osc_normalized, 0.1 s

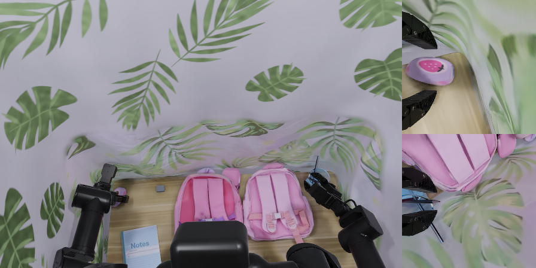R 420 -463 125, 77 16 -62, 56 -63 53, 33. L 453 364 25, 31 -9 -95, -33 -94 -2, 78. Camera -46 22 1474, 47 -3 -88, -8 -100 -1

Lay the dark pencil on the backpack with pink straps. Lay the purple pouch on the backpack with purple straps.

[0.015, 0.002, -0.012, 0.000, 0.000, 0.000, 0.39, 0.004, -0.005, -0.016, 0.000, 0.000, 0.000, -0.47]
